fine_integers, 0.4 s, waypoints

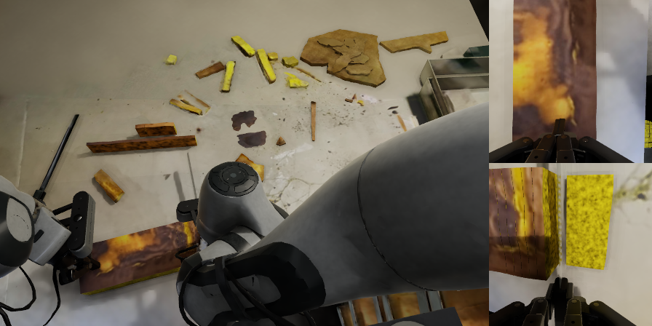R 247 77 37, -19 21 -96, 9 -97 -23, 17. L 307 323 57, -24 -19 -95, -97 -6 25, 0. Camera 147 21 772, 43 -8 -90, -19 -98 0
24712,7685,3661,-29021,-1662,2710,1723,30678,32334,5728,20834,-19210,-659,48

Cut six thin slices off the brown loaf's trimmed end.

24393,8499,2118,-30114,-1555,3154,41,31947,31884,4726,20774,-19072,-293,39
